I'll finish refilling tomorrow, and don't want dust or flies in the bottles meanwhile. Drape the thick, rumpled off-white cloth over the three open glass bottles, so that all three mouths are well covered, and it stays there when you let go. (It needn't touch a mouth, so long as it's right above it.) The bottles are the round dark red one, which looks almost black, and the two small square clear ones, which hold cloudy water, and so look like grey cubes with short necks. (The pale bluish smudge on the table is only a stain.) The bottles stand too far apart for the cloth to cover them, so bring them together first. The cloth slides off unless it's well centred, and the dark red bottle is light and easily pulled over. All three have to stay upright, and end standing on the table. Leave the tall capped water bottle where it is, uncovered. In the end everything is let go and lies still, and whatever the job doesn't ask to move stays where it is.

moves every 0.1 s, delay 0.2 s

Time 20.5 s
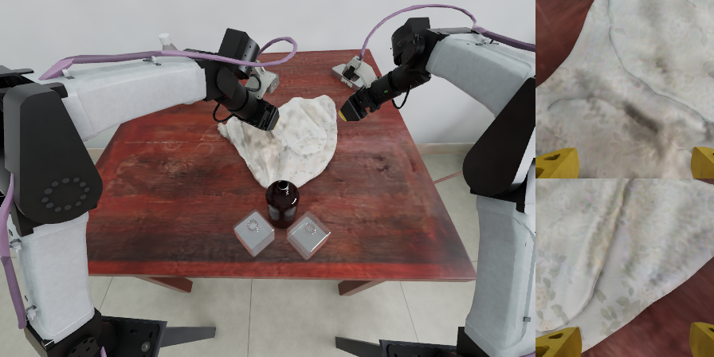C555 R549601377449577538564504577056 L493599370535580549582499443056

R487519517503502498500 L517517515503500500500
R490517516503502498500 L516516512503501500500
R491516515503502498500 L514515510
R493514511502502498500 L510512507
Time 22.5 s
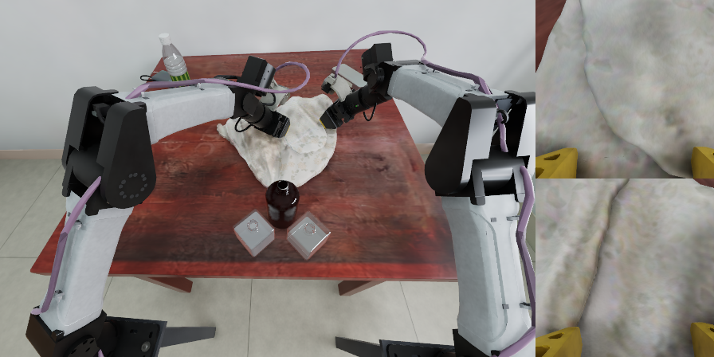C555 R542614387449574543564499577056 L501613379536578552582501443056

R498507494496500500500 L499505498
R498506494496500500500 L499505498
R499506494497499500500 L499505498
R499505494497499500500 L499505498
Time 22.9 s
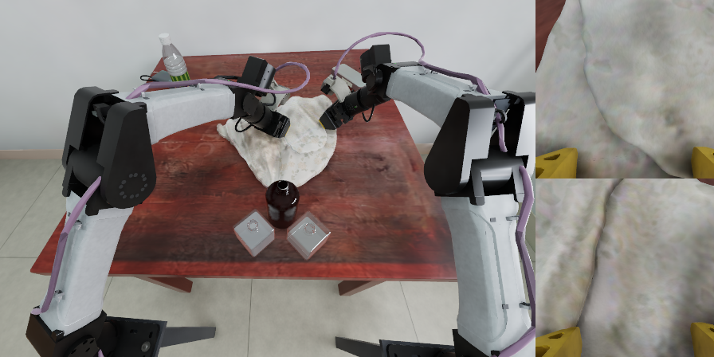C555 R542615387450575544565498576056 L501613379536577552582501443056

R498505494497499500500 L500504498
R498505494497499500500 L499504498
R498504495 L499504498
R499504496 L499504498
R499503496 L499504498
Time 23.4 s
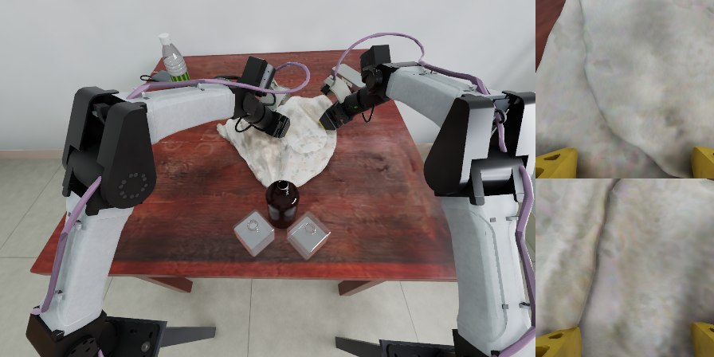C555 R542615387451575543565499576056 L501613379536577552582501443056

R499502498 L500504498
R499502498 L499504498
R499502499 L499504498
L499504498
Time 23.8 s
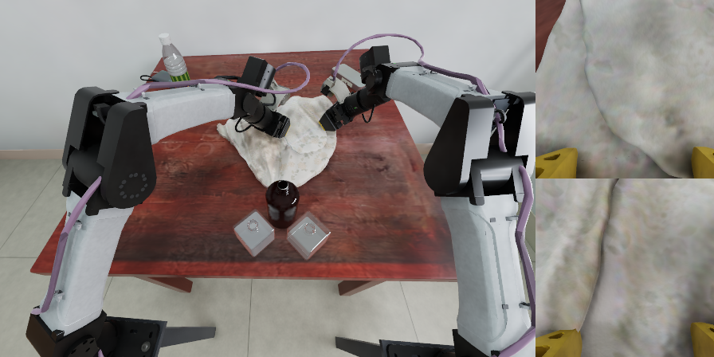C555 R542616386451576542565500576056 L501613379536577552582501443056

L499504498
L500503498
L500503498
L499503498
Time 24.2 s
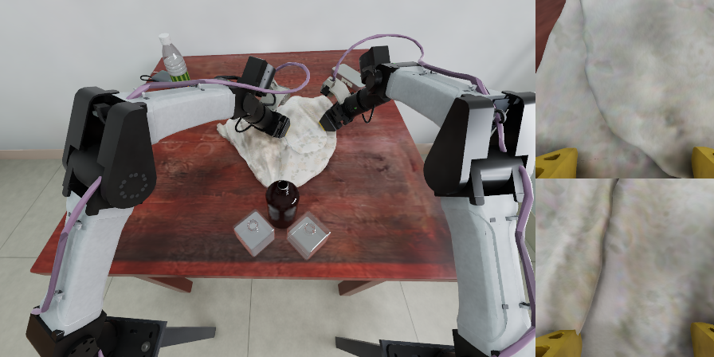C555 R542616386451576542564500577056 L501613379536577552582501443056

L500503498
L500503498
L499503498
R499501500500500501460 L499503498499500500460
R499500500500500501460 L500503498499500500460
R499501500500500501463 L500503497499500500464
R500500501500500500483 L500503497498500500483
R499500501500500500492 L500503497498501500492
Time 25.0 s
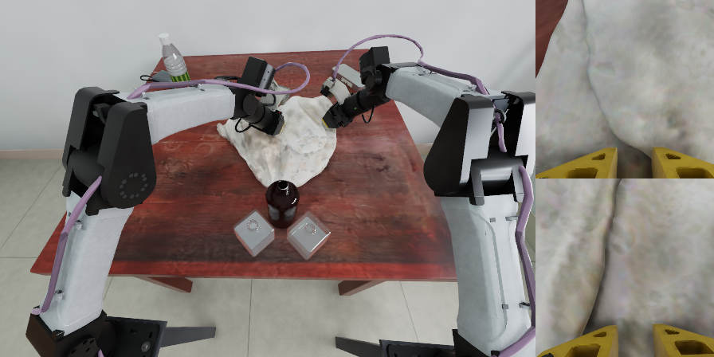C555 R541616386450576541564500577013 L501613379536577553582501443013

R499500501500500500492 L500502497498501500492
R500499501500500500492 L500502497498501500492
L500502496
L500502497
L500502497
L500502497
L500502497
L500502497
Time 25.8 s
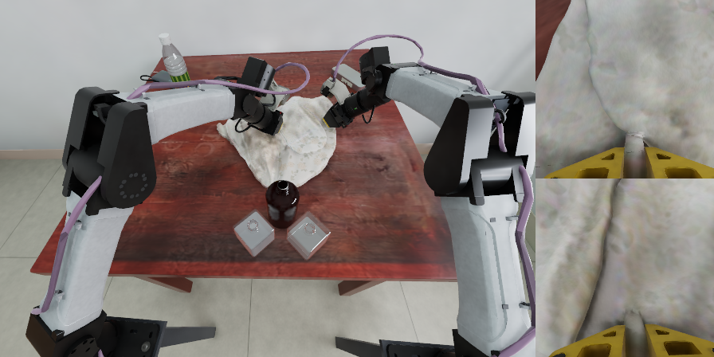C555 R541616386450576541564500577009 L501613379535577553582501443009

L501502496
L500502497
R502492500499502507492 L497491496499500494492
R505484499498503513492 L494479495500500488492
R506481499497503518492 L492472494501500483492
R506477499496503521492 L494464494502501479492
R507471501497504521492 L493455496503501479492
R509465504498505520492 L493446499505501478492
